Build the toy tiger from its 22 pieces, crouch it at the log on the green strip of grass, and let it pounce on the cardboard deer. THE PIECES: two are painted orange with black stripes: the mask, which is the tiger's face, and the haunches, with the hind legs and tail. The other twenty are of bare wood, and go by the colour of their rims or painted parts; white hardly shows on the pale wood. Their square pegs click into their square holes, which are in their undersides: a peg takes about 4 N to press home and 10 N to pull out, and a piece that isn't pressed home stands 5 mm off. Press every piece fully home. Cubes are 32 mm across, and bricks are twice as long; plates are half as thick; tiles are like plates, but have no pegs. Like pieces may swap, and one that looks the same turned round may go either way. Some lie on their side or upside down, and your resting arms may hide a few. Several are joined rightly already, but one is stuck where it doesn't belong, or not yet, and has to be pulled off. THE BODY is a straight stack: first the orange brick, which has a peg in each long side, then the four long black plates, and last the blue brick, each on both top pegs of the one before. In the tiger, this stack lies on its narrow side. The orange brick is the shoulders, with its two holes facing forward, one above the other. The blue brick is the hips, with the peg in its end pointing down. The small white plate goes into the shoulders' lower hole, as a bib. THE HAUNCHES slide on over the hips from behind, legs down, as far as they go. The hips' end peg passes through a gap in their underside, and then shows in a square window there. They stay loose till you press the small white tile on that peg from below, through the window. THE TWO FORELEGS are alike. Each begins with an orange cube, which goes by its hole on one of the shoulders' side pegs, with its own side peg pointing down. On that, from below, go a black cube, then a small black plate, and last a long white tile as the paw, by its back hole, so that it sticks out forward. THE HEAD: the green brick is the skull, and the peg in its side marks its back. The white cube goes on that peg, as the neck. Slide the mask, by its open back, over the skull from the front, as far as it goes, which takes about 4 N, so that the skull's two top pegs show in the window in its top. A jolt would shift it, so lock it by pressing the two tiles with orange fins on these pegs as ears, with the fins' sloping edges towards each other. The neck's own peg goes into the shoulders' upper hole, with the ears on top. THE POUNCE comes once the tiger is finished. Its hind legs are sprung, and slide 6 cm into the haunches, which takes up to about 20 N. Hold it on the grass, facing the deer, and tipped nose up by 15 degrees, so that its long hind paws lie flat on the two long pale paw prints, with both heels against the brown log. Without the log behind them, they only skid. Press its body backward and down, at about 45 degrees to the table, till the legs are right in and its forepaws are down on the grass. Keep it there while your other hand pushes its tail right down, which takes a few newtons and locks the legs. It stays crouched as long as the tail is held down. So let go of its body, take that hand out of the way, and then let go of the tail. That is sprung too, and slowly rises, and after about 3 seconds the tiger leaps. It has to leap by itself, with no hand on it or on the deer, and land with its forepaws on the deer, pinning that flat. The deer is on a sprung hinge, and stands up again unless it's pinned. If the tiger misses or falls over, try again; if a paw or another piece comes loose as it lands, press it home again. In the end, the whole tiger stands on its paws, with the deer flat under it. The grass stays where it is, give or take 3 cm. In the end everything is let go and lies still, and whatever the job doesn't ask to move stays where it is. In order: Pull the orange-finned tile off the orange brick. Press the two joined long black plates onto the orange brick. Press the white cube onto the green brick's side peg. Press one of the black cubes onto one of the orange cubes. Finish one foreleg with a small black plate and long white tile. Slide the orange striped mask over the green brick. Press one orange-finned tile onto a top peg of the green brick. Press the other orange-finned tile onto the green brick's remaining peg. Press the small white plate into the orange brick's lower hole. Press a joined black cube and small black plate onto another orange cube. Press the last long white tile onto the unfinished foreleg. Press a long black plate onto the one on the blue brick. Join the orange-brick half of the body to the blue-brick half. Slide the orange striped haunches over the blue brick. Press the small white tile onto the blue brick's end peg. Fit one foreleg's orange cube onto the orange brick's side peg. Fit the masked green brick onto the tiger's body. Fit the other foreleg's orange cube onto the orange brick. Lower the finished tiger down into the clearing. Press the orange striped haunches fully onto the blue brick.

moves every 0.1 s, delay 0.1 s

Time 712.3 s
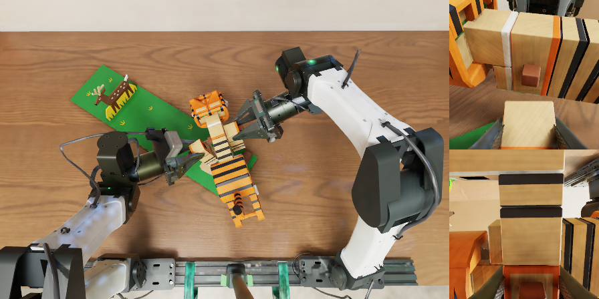C571 R504653310414540469531493405031 L486662304589520541544486411031

R502502500 L496495497505502500490
R502502500 L501494498504501499490
R502502500 L504494500504501499490
R502502500 L505496500
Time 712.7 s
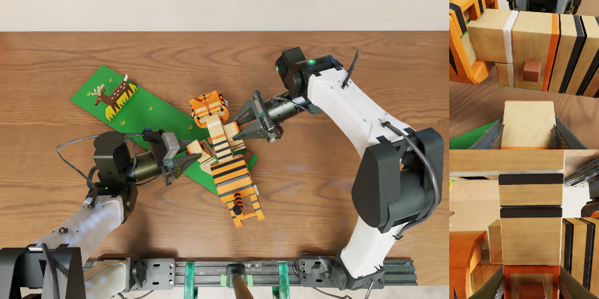C571 R504653310414540469531493405031 L486660304589519541543490410031

R502502500 L505500499
R502502500 L503502500
R502502500 L501502501
R501502499 L499503500
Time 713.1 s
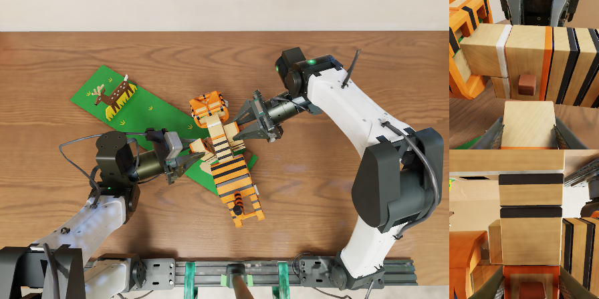C571 R504653310414540469531493405031 L488659304590517540542491410031

L499503500
L499503500
L499503500
L498503500
L498503500
L498503500
L498503500
L498503500
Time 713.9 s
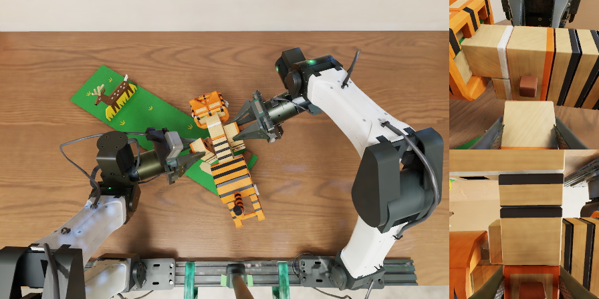C571 R504654310414540469531493405031 L488659304590517540542491410031

L498502500
L499501500
L499501499
hold
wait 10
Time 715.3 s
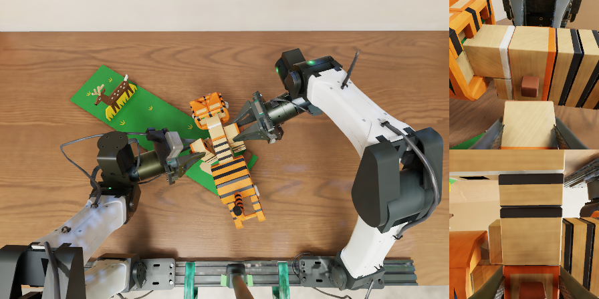C571 R505654309414540469531492405031 L488660304590518540542490410031

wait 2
L503499500499499501490
L505497499498498501490
L505497501
L506496502
R499499500 L506498502
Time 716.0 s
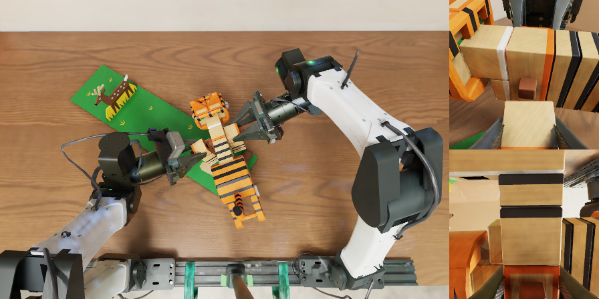C571 R505654309414540469531492405031 L489659304589519541543489411031

R498499499 L506496502501500500490
R498499498 L505495502
R498498498499499501490 L505495502
R498497498 L504496502
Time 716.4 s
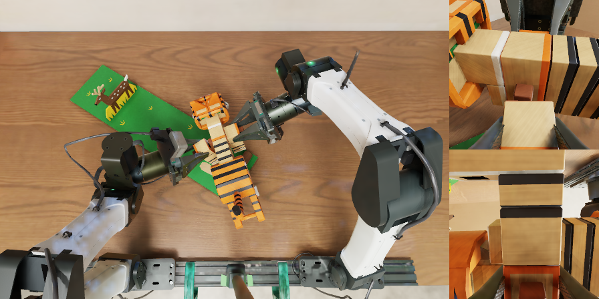C571 R505654309414540469530492405031 L490659304589519541543488411031

R497497499 L503496502
R497497500 L502496502
R497497500 L502496502
R497497500 L502496502
R497497500 L502496502
R497497500 L502496502
R498497501 L501496502
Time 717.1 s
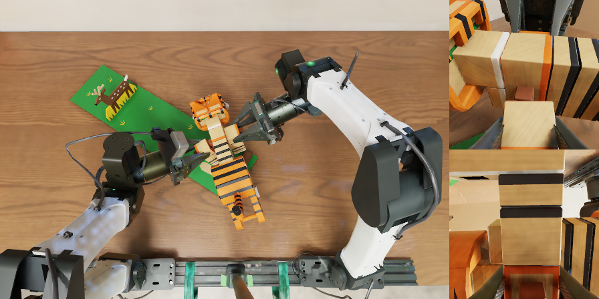C571 R505654309414540468531491405031 L491659304589519541543488411031

R498497501 L501496502
R498497501 L501496502
R498497501 L501496502
R498497501 L501496502
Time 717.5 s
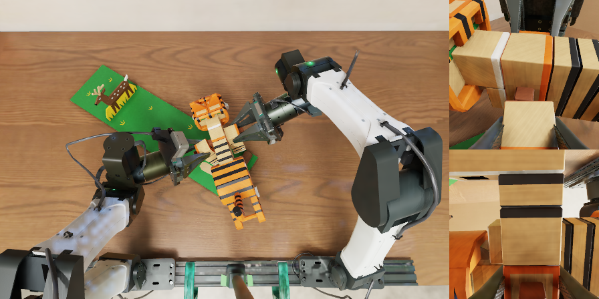C571 R505654309414540468531492405031 L491659304589519541543488411031

R498497501 L501496502
R498497501 L501496502
R498498501 L501497502
R498498501 L501497502
R498499500 L501498502
